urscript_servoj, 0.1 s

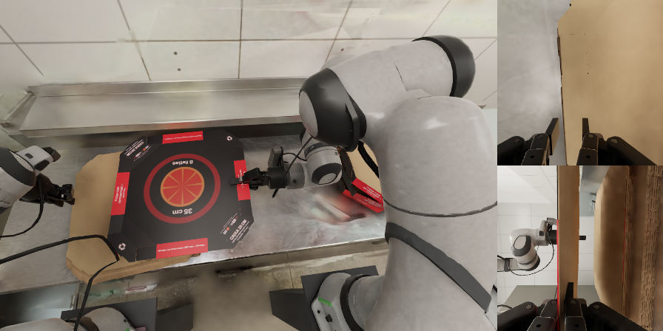R joints 20 51 -19 -132 97 76 -89, 377 -50 145, 0 100 -2, -1 -2 -100, 3. L joints 12 21 9 -148 -26 166 42, 382 485 98, 0 -6 -100, 6 -100 6, 30. Camera 71 -8 833, 46 -12 -88, -13 -99 7
servoj([0.3456, 0.8859, -0.3344, -2.2967, 1.6983, 1.3315, -1.5571]) # right
rq_move(247) # right
servoj([0.2122, 0.3636, 0.1553, -2.5853, -0.4622, 2.9034, 0.7360]) # left
rq_move(168) # left

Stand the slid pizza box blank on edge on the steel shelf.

servoj([0.3339, 0.8855, -0.3349, -2.2966, 1.6880, 1.3143, -1.5681]) # right
rq_move(255) # right
servoj([0.2366, 0.3817, 0.1441, -2.5706, -0.4549, 2.8992, 0.7517]) # left
rq_move(169) # left
